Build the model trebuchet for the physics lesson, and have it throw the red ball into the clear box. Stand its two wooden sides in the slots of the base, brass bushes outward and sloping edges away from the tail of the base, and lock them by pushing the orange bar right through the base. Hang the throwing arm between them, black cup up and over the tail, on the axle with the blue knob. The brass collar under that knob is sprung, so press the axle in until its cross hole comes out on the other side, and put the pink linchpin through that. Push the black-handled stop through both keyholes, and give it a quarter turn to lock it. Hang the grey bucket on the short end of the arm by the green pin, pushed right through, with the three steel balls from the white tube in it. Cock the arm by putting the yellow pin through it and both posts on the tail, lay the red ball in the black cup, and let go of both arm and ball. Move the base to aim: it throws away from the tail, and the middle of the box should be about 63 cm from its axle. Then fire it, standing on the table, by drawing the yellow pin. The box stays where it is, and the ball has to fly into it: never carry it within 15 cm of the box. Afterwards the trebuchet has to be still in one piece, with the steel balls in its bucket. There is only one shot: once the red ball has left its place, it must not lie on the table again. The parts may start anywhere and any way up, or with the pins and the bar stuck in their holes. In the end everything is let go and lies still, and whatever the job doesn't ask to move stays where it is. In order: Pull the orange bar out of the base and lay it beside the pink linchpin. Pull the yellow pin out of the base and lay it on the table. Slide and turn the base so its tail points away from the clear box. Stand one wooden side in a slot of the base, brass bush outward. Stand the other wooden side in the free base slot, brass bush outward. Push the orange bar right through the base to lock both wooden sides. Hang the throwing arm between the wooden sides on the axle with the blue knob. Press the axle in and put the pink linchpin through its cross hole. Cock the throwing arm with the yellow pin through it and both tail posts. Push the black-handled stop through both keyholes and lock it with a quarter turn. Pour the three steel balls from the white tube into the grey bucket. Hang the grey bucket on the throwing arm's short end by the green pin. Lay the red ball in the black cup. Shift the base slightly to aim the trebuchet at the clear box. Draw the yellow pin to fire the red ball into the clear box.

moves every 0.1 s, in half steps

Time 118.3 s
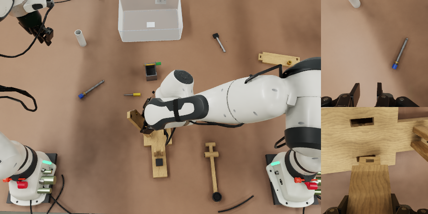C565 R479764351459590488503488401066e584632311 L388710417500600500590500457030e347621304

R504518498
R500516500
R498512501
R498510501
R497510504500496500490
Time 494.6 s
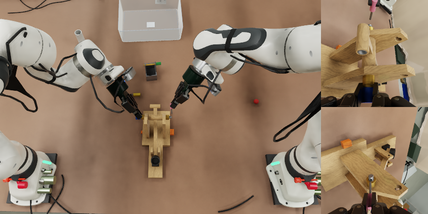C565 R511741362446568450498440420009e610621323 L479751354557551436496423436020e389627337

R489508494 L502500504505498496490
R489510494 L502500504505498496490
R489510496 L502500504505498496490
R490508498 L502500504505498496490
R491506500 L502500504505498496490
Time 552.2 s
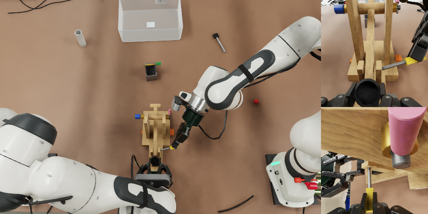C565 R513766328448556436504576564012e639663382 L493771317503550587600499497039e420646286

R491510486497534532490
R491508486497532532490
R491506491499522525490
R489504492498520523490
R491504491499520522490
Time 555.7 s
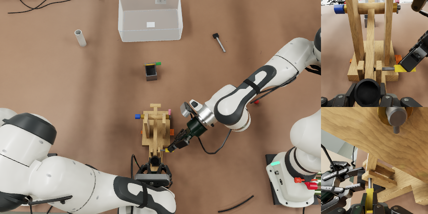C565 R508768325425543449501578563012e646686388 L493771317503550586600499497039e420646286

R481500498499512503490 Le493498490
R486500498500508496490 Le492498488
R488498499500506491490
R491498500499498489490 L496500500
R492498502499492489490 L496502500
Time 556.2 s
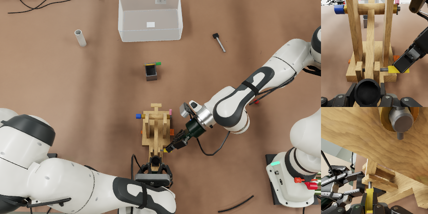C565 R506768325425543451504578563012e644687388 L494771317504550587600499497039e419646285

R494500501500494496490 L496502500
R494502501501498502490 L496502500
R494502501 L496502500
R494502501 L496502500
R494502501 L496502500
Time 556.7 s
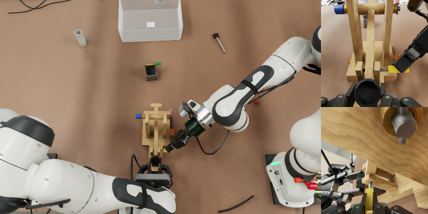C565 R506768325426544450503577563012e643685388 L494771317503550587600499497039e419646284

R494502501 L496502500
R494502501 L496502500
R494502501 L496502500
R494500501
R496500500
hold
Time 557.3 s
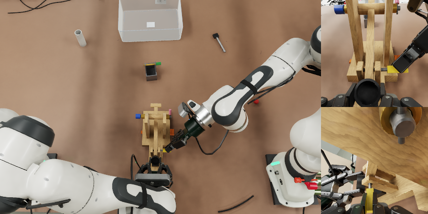C565 R505768325425543449502578563012e644687388 L494771317503550586600499497039e419646284

hold
hold
hold
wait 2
R498500501499498503490
R495500503500496504490
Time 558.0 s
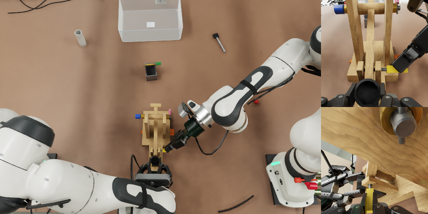C565 R505768325425543450502577563012e643687389 L494771317503550587600500497039e419646284

R490500502499500503490
R487500501497504504490
R485500501497504499490
R483500501498502496490
R486500502
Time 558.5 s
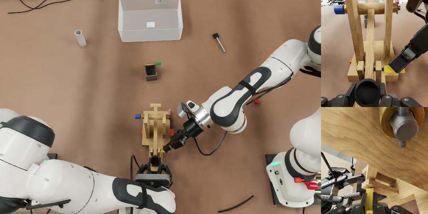C565 R503768325424542450502578563012e642689389 L493771317503550587600500497039e419646284

R490500502499498498490
hold
hold
hold
hold
R499500503497498499516 L500498500499500498516
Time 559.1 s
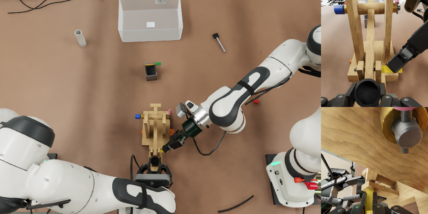C565 R502768325424542450502577563012e641689389 L493771317503550587600500497039e419646284

R499500503497498499516 L500498500499500498516
R499500503499498498516 L500498500499500498516
R504498494497498499508 L500498500497500499509
R507498486
R508498485
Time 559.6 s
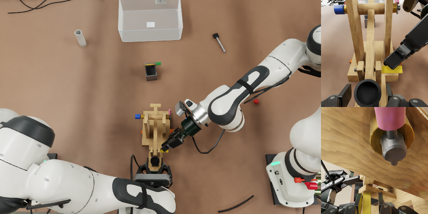C565 R501768327424542451502578563028e641689389 L493771317503550587600500497054e419646284

R507498488
R506498490
R506498495
R505500497
hold
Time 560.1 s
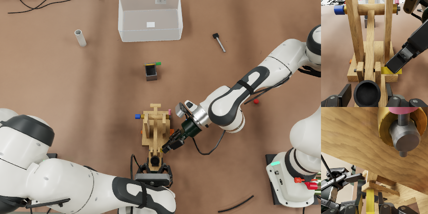C565 R502768325425542449502578562027e641689389 L493770317503550586600499497054e419646285

hold
R502500504
R502500504 L500504500
R502500504 L502504499
R502500504
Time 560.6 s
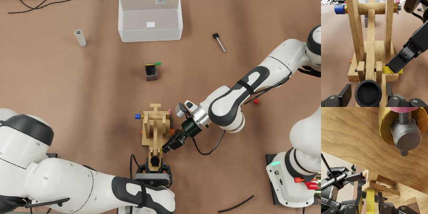C565 R502768325425542449502578562027e641689389 L493771317503551586600499497054e419646285

R502500504
R502500504
hold
hold
hold
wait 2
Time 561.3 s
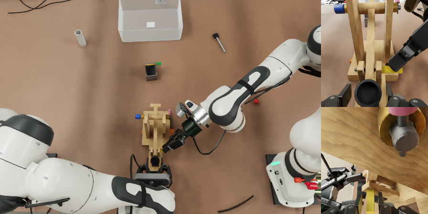C565 R502768325424542450502578562027e642688389 L493771317503551586600499497054e418646285

R506498504502500499520 L502496495
R511496508502500499520 L502494490
R523490516499500498517 L500484476
R533482524499500498508 L500474462
R546474540501500497500 L497454461500498504500
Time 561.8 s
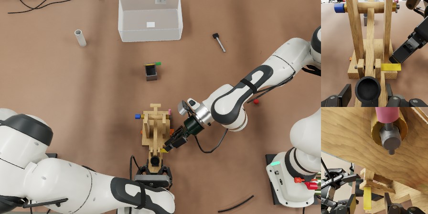C565 R505767328424543451503578563047e645686388 L493770314504552585600499496054e418645285

R556470553502500495500 L495434465499496507500
R560474567503502492500 L491416486498494514500
R562482575506504489500 L487406506495492518500
R553488566505504487500 L488414517495492518500
R544494565507504486500 L485416534492490521500
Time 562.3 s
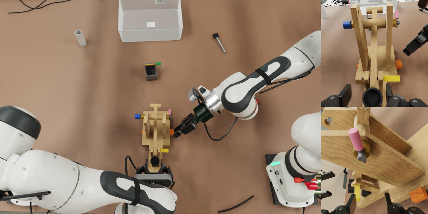C565 R514764342423547457510575565047e658676383 L493757313498555583600503500054e412639288

R539498568508506483500 L480420547490490525500
R535500574508506483500 L478420557488490526500
R526498556506504484500 L479436545490492520500
R527498562506504484500 L476436547490492520500
R526500570506506484500e503442470 L469436548487492524500
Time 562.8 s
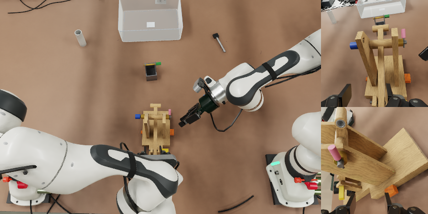C565 R521765354425556464520571568047e661665378 L491744322487560579599514505054e407633295

R529500581505508482500e503442468 L466432554485492525500
R523498567505506487500 L472444544488494521500
R525498572504506485500 L470444549483494521500
R525498577504508485500 L466444554482494522500
R528496588506508484500 L460442561479492525500
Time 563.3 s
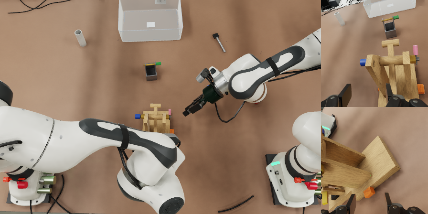C565 R526766368428563472531566568047e661657373 L487734332477566572597525508054e401628301

R520494570505506487500 L467454547483494521500
R522494571504506485500 L466460549481494520500
R522494576504506485500 L463464553476496520500
R526496587505508482500 L458464562473494524500
R520494570502506486500 L467472547478496519500
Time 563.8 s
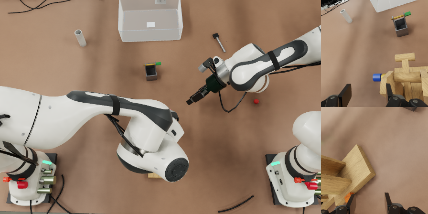C565 R532767381432570479541560569047e660650369 L482728344468572561593535508054e396626306

R523496573502508486500 L464478550475496518500
R525498577501508484500 L461482549473496517500
R529500590502510481500 L457484558468496517500
R520498570502508486500 L466488545476498514500
R519498573502508486500e471476489 L461490549475498512500
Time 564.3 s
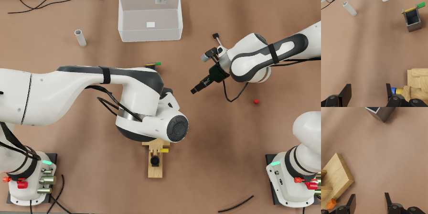C565 R538767395438577486551554567047e657644365 L476725356460578548590543506054e393624311

R518500576501508484500e465478492 L459494550469500510500
R522502589500510482500 L452498558465500510500
R514500571499506485500 L463498544472502506500
R513498574501506484500 L460500547470502503500
R513498575501508484500 L458502546470504501500
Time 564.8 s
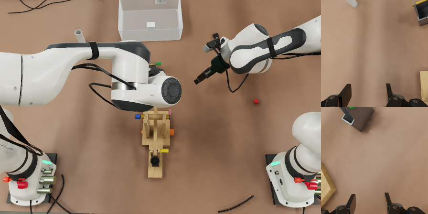C565 R543768407443582491559549564047e653641364 L468724366456582536588547502054e390623315

R521500587502510481500 L450504554465504501500
R514498568501506484500 L461502543473504499500
R515498570499506485500 L458502546471506496500
R515498575499506483500 L455502545471508494500
R519500584500508482500 L447502552468508493500
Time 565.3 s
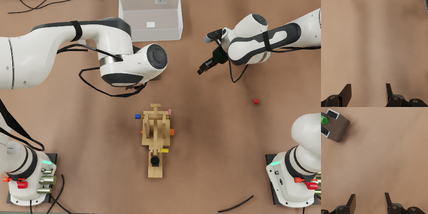C565 R549768422451587497569540560047e646639363 L459725378456588520589546493054e384622319

R512500567499506485500 L455500541472506493500
R512500567498508486500 L453500542473506490500
R515500570497508484500 L449500542474508488500
R520502581496510482500 L443502547473510486500
R513502565498506486500 L453502536479508488500
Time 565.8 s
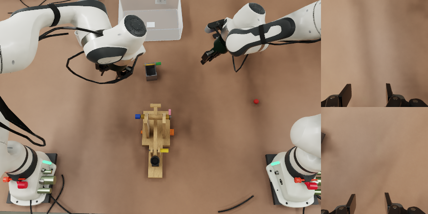C565 R554769434459591501576533556047e641639364 L449725387461592508591540486054e378621321

R514502567496506486500 L451500536480510485500
R514506568495508485500 L446500536480512485500
R520508579494510483500 L440500542479512483500
R512510563494506487500 L451498532482510484500
R508512565494506487500 L446496532485510483500
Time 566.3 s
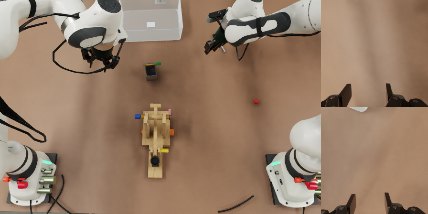C565 R560767449470595505583523551047e636640366 L436725398469595499593530479054e370620323

R510518568494508487500 L445492533487512482500
R512524578493510486500 L437490536486512480500
R503526563490506489500 L451490527488512484500
R502528565490508489500 L447486527491512482500
R505530571490508489500 L444482526493512481500
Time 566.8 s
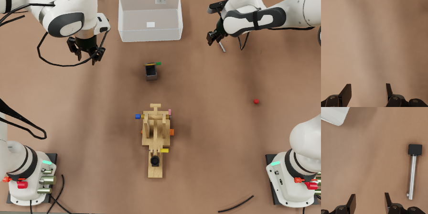C565 R566767462479598507588515545047e632644369 L425724405478597494594520474054e361620323

R511532581491510486500 L435478531492514479500e440502482
R504532565490506489500 L446480526494512483500e454502482
R504534565490506489500 L441474525497512484500
R505536566490508487500 L442470523499514483500
R509538575489510485500 L436466524500516482500
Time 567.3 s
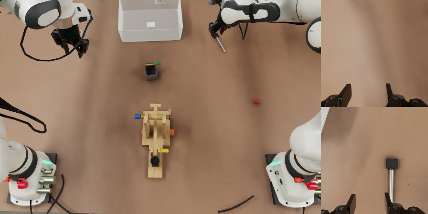C565 R571767475489599508592508538047e629650374 L412720411487599492595510469054e351620320

R502538561490506489500 L448472520502514486500
R498538556491506491500 L439472520505514487500
R499540549489504492500 L432472521506514489500
R499538545489504492500 L429472522506514490500
R496538537490504494500 L439474520507514492500
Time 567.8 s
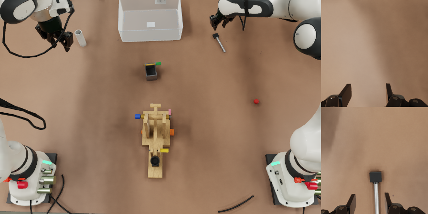C565 R575767485496600507594502533047e625658379 L401715414496600494594502465054e342622316

R490538527491502495500 L446478517508514494500
R488538517491500495500 L454482515506512495500
R487538510492500497500 L460484514507512497500
R487536506490498498500 L465488514505510497500
R488536503490498498500 L468490513506510499500e486506489
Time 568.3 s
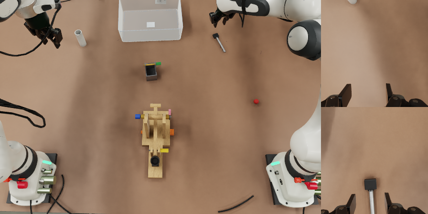C565 R576767489498600507595500531047e623663382 L393712416500600497593499462054e335624312

R489536501490498498500 L473492513504508500500e491504491
R488536497493498499500 L475492512505508502500
R486536493493496499500 L476492511505508502500
R484536490491496500500 L476490511505510502500
R484534490491496500500 L478492510505508502500
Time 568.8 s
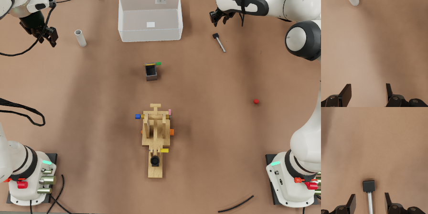C565 R576768490499600506595500530047e622665382 L390711417502600498592498461054e334625310

R484534490491496500500 L483492510504508503500
R486530493494496501500 L486496509504506503500
R489520496 L490496507502506504500
R496508500 L491498509502506504500
L491498509502506504500
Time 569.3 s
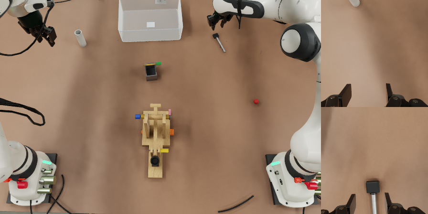C565 R574773489499600503595500531047e621669384 L389710417502600499592498460054e333625309

R502494499 L493498508502506504500
R499494498 L494498507
R497496495 L498498505
R499498494 L502496504
R499498494 L504496503
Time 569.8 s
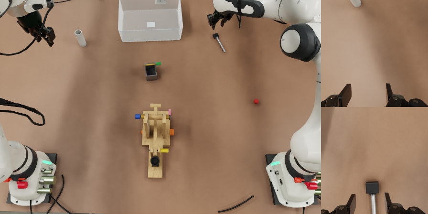C565 R574772490499600503595500532047e621669384 L388711418500600499591499458054e333625310

R500498496 L504496503
R502498495 L501496502
R502498495
R503498496
R503498496
R503498496
R503498496
R503512496
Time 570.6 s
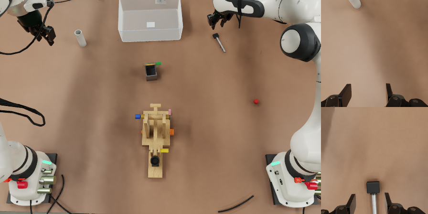C565 R574772490498600503595501532047e621669384 L388710418501600500591499458054e333625310

R503526496
R504546500
R502560504
R499566512
R494562516
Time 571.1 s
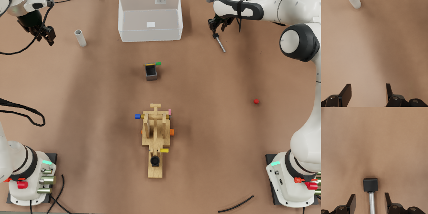C565 R576779487499600500595500532047e621671384 L388710418501600500591499458054e333625310

R491554519505500502500
R491546522507500501500
R491538524507500501500
R490536527507498501500
R490534527507498501500
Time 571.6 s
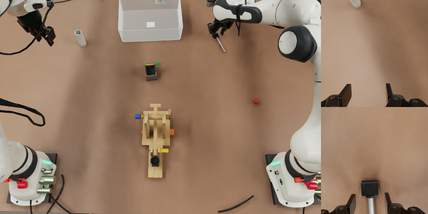C565 R576785486499600499595501532047e621673385 L388710418500600499591499458054e333625310

R489530527509498500500
R489530529509500500500
R489530529509500500500
R491526528509500500500
R489522529509500500500
